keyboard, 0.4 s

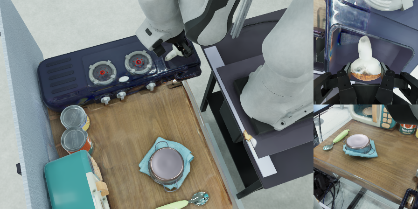R 72 803 551, 25 95 18, -58 0 81, 51. Camera 847, 0 91 41, 100 0 0

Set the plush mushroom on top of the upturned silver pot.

> d1 r36 s8 x40
